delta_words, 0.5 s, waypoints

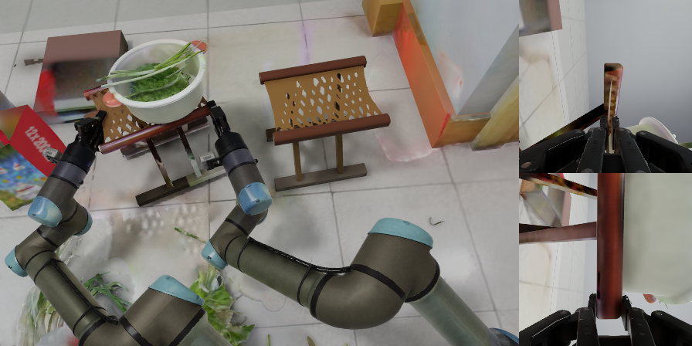R -164 877 663, -40 1 92, 0 -100 1, 30. L -473 888 657, 28 0 96, 0 -100 0, 8. Camera 1213, -4 88 47, 100 4 0

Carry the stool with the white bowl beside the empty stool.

R up 4 near 1 tipaway 0 close 30 L up 6 near 1 tipaway 0 close 8
